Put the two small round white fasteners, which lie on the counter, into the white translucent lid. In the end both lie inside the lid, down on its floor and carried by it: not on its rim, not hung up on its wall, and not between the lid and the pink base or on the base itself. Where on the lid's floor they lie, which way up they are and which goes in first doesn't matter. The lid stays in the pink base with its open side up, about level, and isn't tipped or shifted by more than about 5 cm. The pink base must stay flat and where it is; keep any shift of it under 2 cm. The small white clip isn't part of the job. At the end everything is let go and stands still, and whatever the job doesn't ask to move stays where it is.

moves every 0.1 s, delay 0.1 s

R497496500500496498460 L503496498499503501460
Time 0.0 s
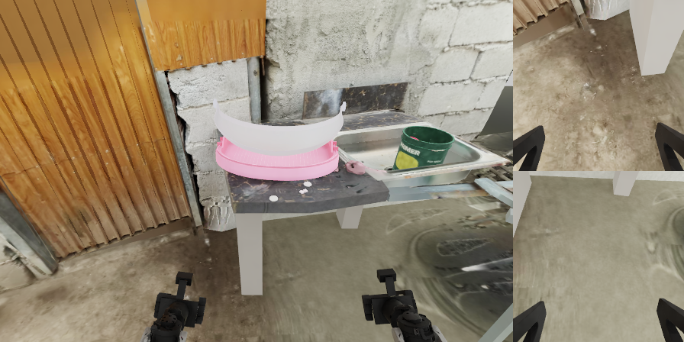C531 R590681362510561579599484500089e579654211 L441684363492561579598518496089e446654211 E500531

R492493499499491496460 L507494495497506502460
R492488499499486492473 L509488493496509505472
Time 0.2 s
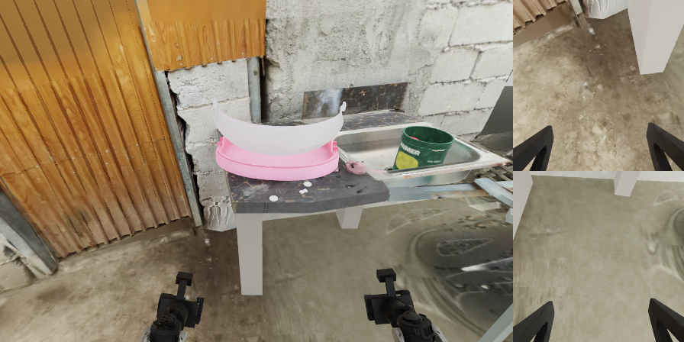C531 R589681362508561579599483503065e581654211 L442684362494562578598518494064e445654211 E500531

R492486499499483490493 L509484493496510506493
R492484500498482490500 L510483492496511506500
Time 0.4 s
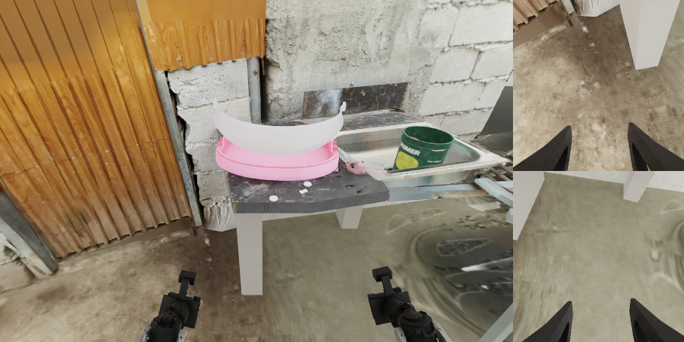C531 R586678362501561579596477516047e591652211 L445681361498565576597521485046e439653211 E500531

R494483500498482490500 L509483492496511506500
R493482501499482490500 L509482493496511507500
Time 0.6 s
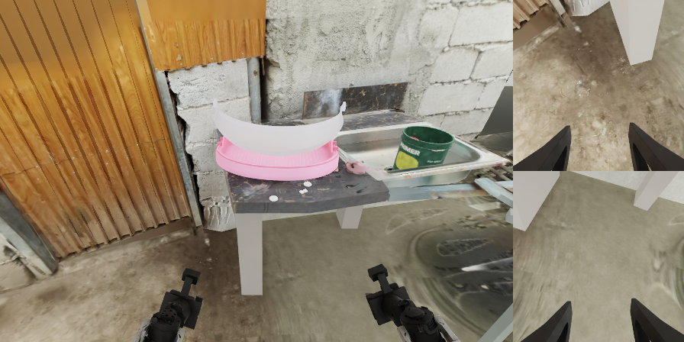C531 R584676362496562578593473526047e597651212 L446679359501566575595523479046e435652211 E500531

R492483501500482490500 L509482494496511507500
R492483501499482490500 L509481494496511506500
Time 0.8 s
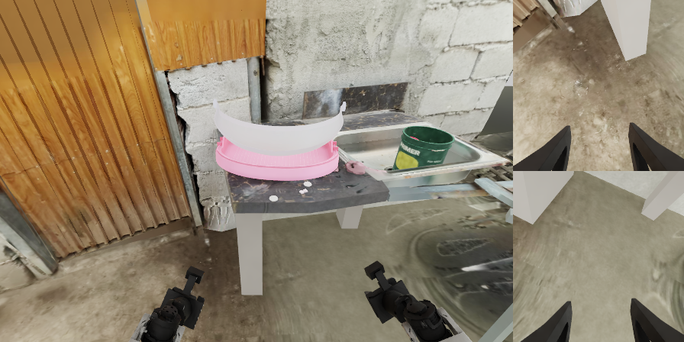C531 R582672362489564576585467540047e608646215 L449675358504570572591527469046e427650213 E500531

R491482501499482490500 L509481494496511506500
R493481502500482489500 L508481494496511506500
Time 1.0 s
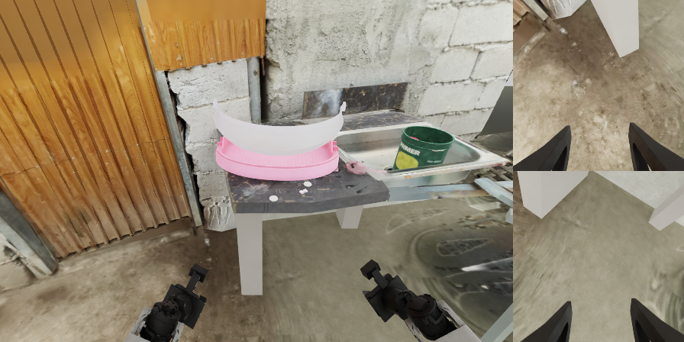C531 R579669362484566573577462551047e616642218 L452671356508572569588528461046e421648215 E500531

R492481502500482490500 L509482494496512506500
R491482501500482490500 L510483493495511506500e541514502
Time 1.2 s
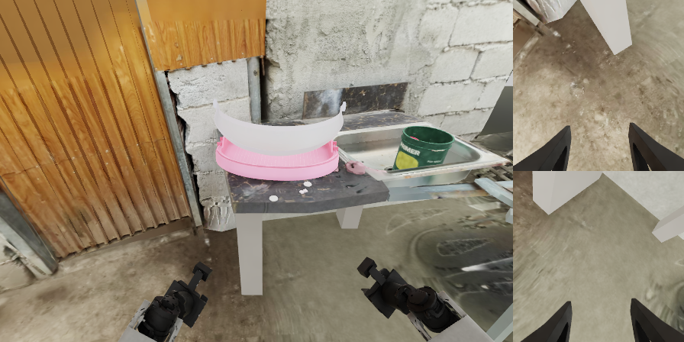C531 R577666362480567571570459558047e622639221 L452669356510574567584530454046e419647216 E500531

R492481502500482490500 L518484491494511505500e537513505
R492482501500482490500 L525482490494512504500e519506509
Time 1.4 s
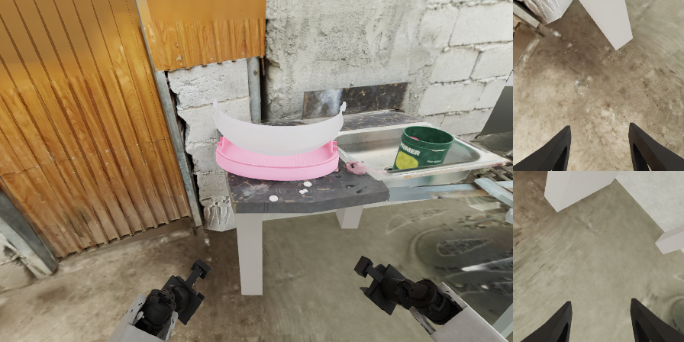C531 R575663362475569568559455567047e628634225 L452666355511576564579532448046e424649217 E500531

R492481502500482490500 L519479493496512505500
R492481502499482491500 L512478496497511505500
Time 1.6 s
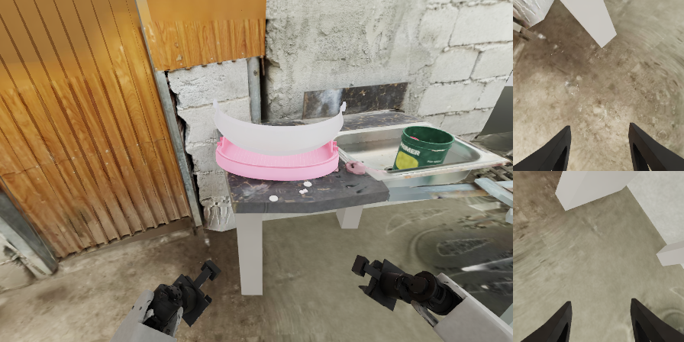C531 R573660362471571564547453574047e633630229 L458663352515580559573531439046e427650219 E500531

R491481502499482491500 L507481495496511506500e485493515
R492480503500483490500e511481523 L508482494497510506500
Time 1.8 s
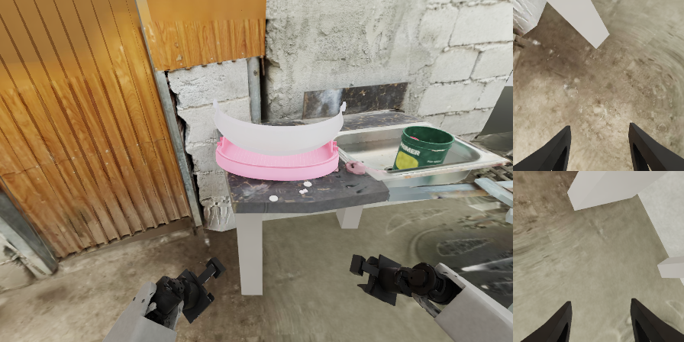C531 R570656362467575558531451581047e638624235 L460659351516583554566532432046e423648223 E500531

R491481503500482490500 L513482494497511505500
R489482502500482491500 L512483493496512506500
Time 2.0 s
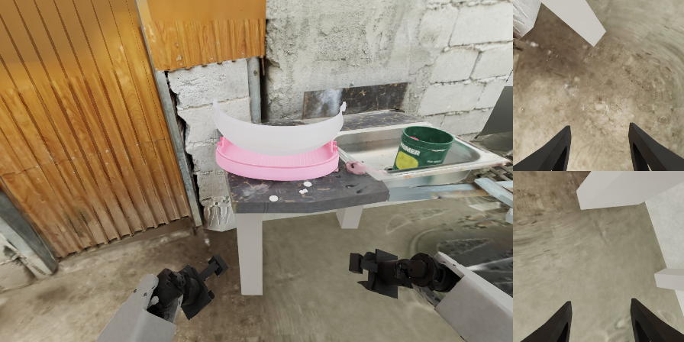C531 R569654362466577554521450584047e639621238 L462656350518584551561532427046e421647225 E500531

R489482502500482491500 L506480496497511507500e491493519
R491482503500483491500 L506479497497510507500e499496518
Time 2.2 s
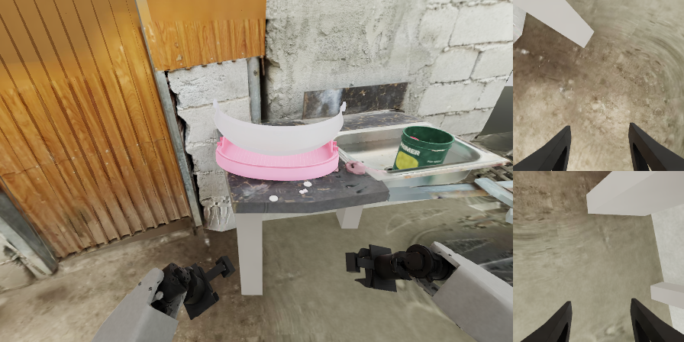C531 R565650362463579549507450586047e640618242 L465654348518587546553531421046e416645229 E500531

R491481503499483491500 L514481495497511505500
R490482503499482491500 L519483492496513504500
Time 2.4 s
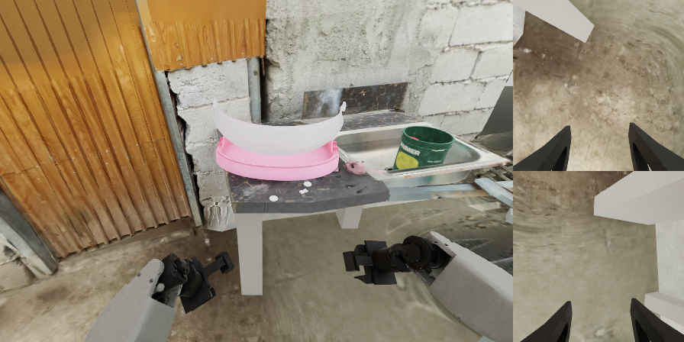C531 R563647362463582543493451587047e641615247 L465650348517588543547531417046e415643233 E500531

R490482503500482491500 L509481495497512505500e489489521
R490482503500482491500 L506480497497511506500e491489523
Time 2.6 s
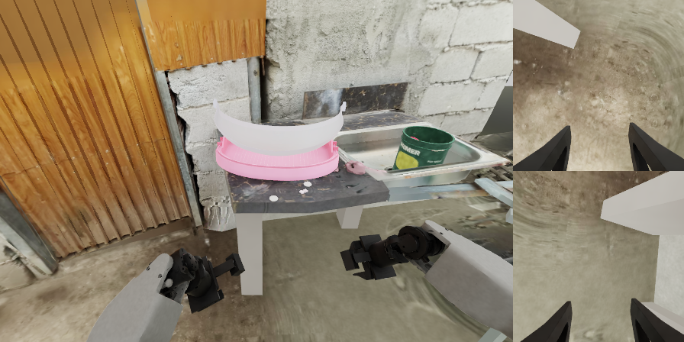C531 R561644362463585538479453586047e641612252 L469647345519591538538529412046e414642237 E500531

R489483502499482491500 L511481495497511506500
R487483502499482492500 L514482493496512505500
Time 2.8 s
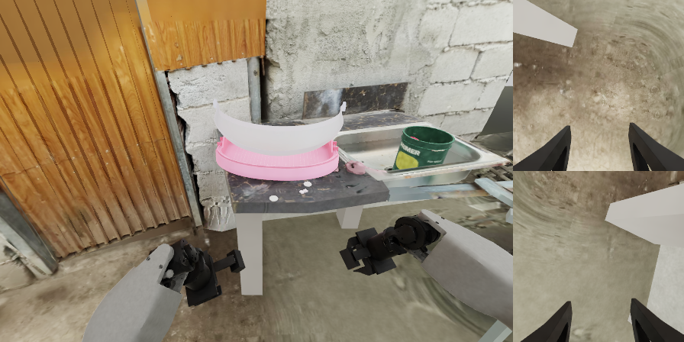C531 R560641362464587532465455582047e640610256 L471643344519592534531527409046e412639241 E500531

R487482503500482492500 L509481495497511506500
R488483502500482491500 L508481497497511506500
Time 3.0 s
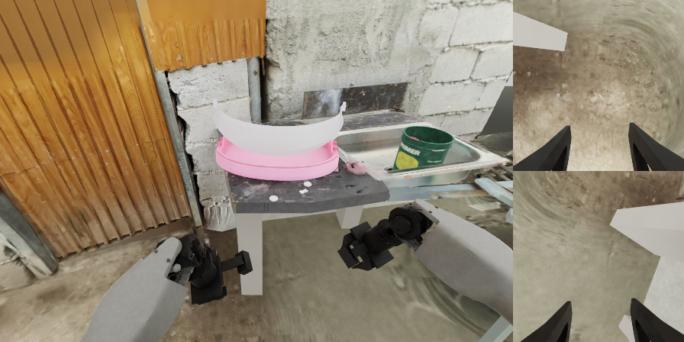C531 R557637362465590525450459576047e638607262 L474639342518594528521524405046e409635247 E500531

R487484502499482491500 L510481495497512506500e464460534
R486483502499482491500 L508480495496511506500e460452536
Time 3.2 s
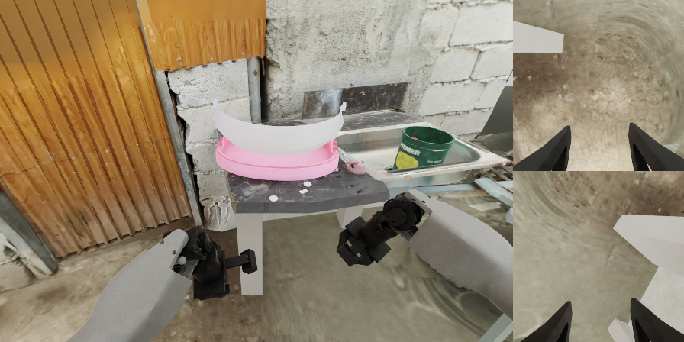C531 R555634362469593520438464569047e636605267 L478637340518596523511522403046e404630253 E500531

R486483503499482492500 L504477497497511507500e464448538
R486483502499482492500 L507476496496512506500e469446539
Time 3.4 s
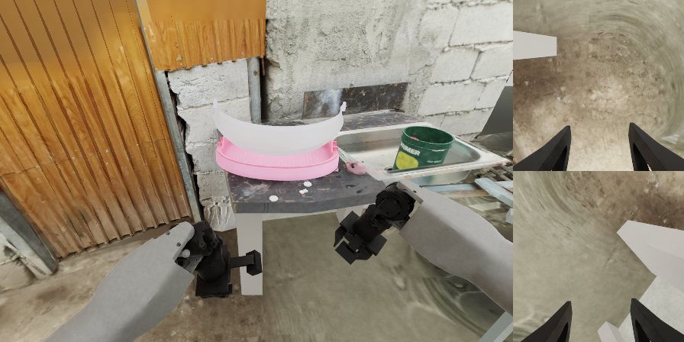C531 R553631362471594517430467563047e635604270 L478635340516596521506521402046e400624257 E500531

R487484502499482491500e492478526 L510476494495513507500e473443540
R486484501499482491500e494473526 L510475494495514507500e477440542
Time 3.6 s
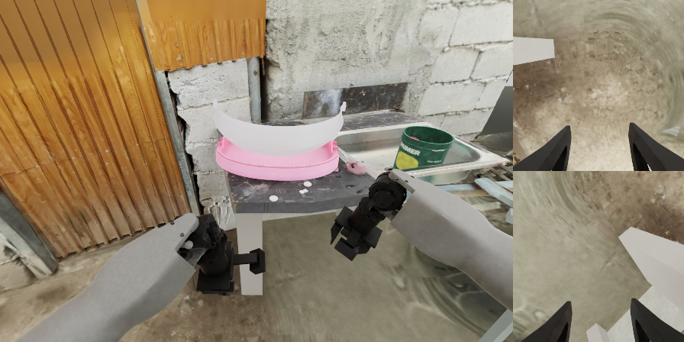C531 R551629362475596512421472555047e632601275 L480632339515597518499518402046e396617263 E500531

R488481502500481491500 L511473494494515508500e481436543
R489477505501481491500 L512472493494516508500e484432545
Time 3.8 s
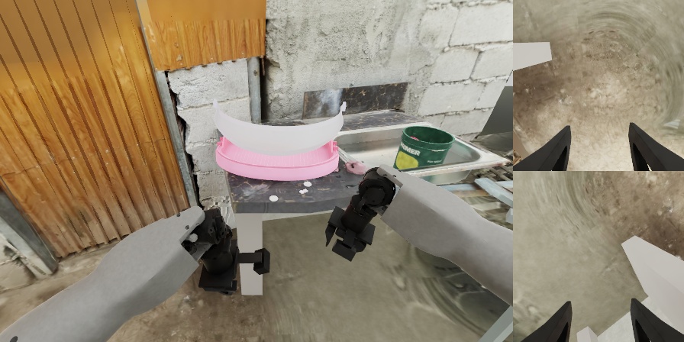C531 R548626361481598507411480541047e630596280 L482629338513598514492515402046e393610269 E500531

R486479504500482491500e490469526 L512470492493517509500e487429546
R485485501498482491500e491464526 L514469491493518509500e491425547
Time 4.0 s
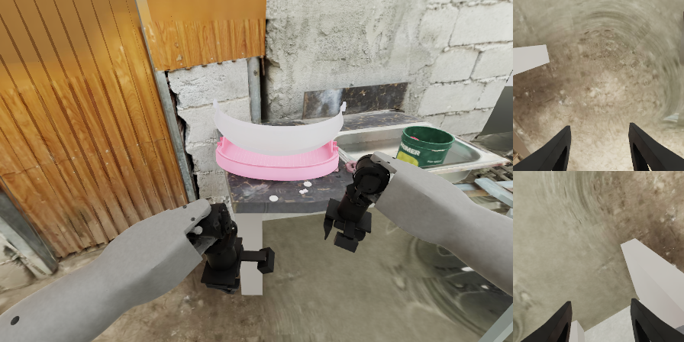C531 R545621362485599505406484531047e628592285 L484627337511599511486513402046e392604273 E500531

R488484501498480490500e490462526 L514467491492520510500e495422547
R489476506500479489500e487463526 L515465490492521511500e498418548
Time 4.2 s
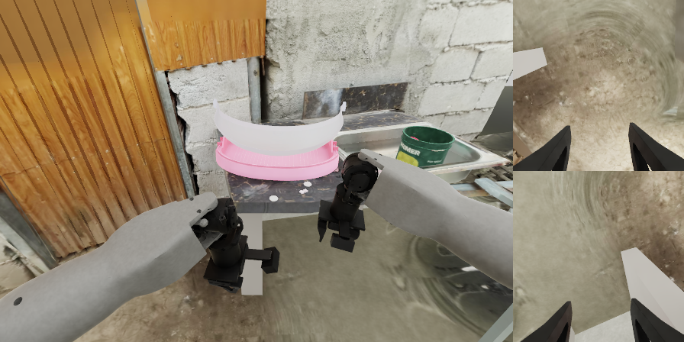C531 R543622361491600500402491520047e627586289 L486624336509599508480510403046e391598278 E500531

R486473507501479490500e484464525 L515464490492522511500e502415548
R489482505501488495500 L512469492493518510500e503427540
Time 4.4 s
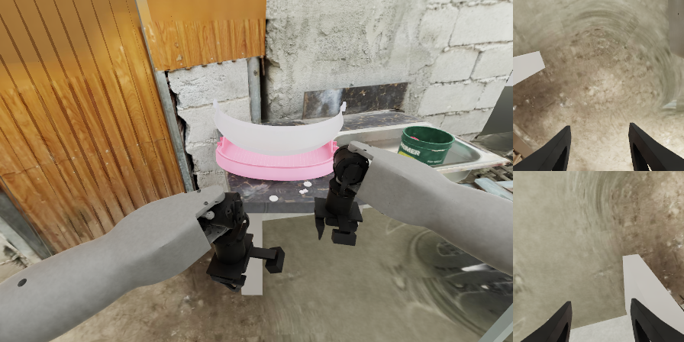C531 R541616362498600500400498505047e624580293 L488622335507600505473507404046e391591282 E500531

R495493502501496498500 L508474494494515508500e502439532
R502503500 L505479496496511506500e502452524
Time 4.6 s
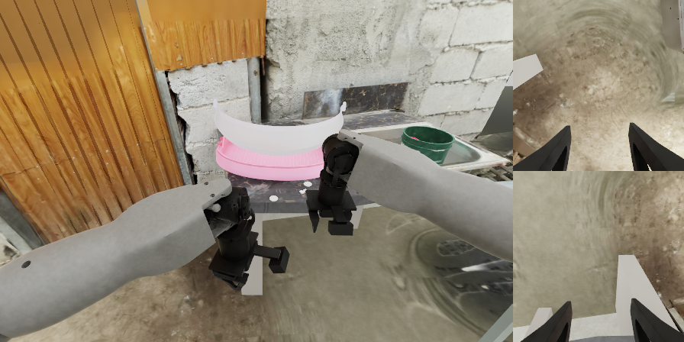C531 R539612363498600501400498501047e623577295 L488619334504600502468503405046e391585285 E500531

R503506499 L504483498498508505500e502465517
R502504499 L503488500499505503500e502478511
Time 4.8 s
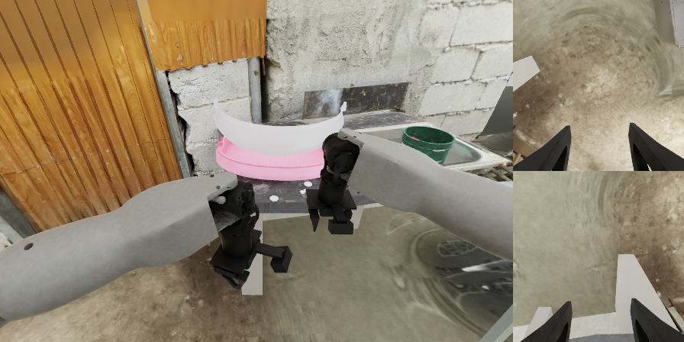C531 R539613363498600501400498501047e623577295 L489617333501600500463500407046e392579288 E500531

R502504499 L503493501
R501503499
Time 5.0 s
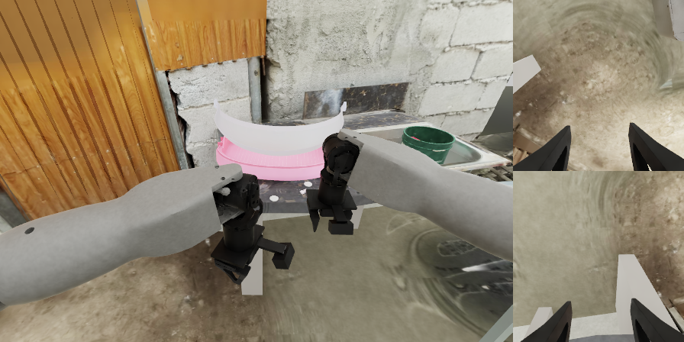C531 R539613363499600501400499501047e623577295 L490613335501600502462502408046e392575290 E500531

R501503499 L501506496
L501505497
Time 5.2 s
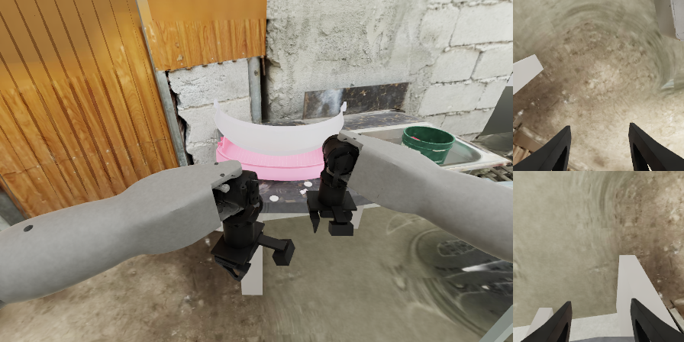C531 R539614363499600501400499501047e623577295 L489613334500600502462502408046e392575290 E500531

L501504497
L501503497
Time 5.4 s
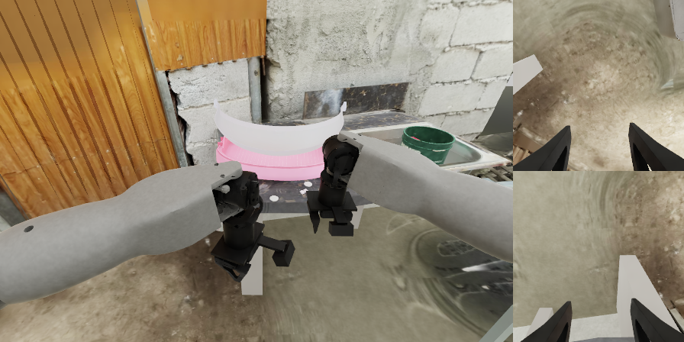C531 R540614363499600501400499501047e623577295 L489614334500600501462501408046e392576290 E500531

L501502499
hold
